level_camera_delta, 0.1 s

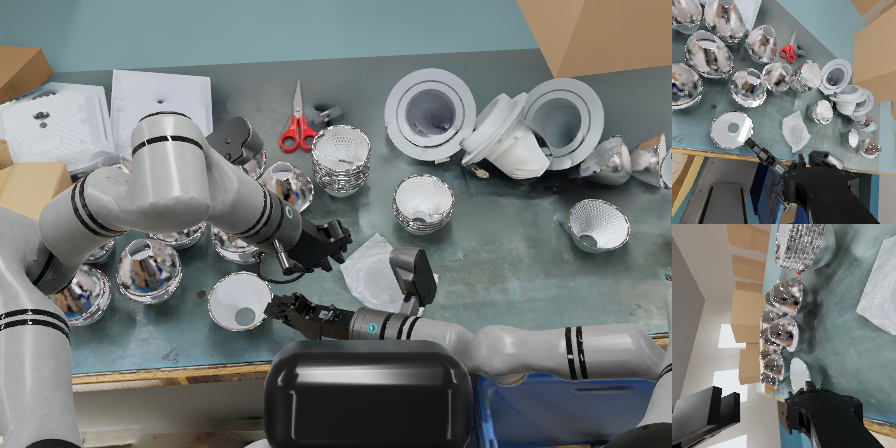R -88 820 391, -87 34 35, 32 94 -12, 0. L -7 696 402, 40 89 24, 83 -46 31, 14. Camera 879, 0 84 55, 100 0 0

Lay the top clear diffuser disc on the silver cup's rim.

R500501499499500501500 L500500500500500500499
